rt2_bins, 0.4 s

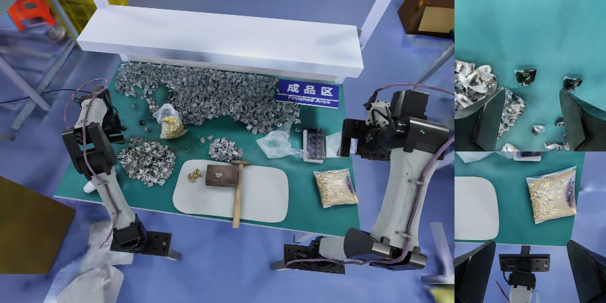R 268 -351 308, 46 1 -89, -2 -100 -3, 87. L 412 509 35, -6 30 -95, 89 44 9, 67. Camera -86 0 929, 46 3 -89, 9 -100 1

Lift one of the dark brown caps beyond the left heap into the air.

0 128 128 128 128 128 128 0 128 128 128 128 128 128 62
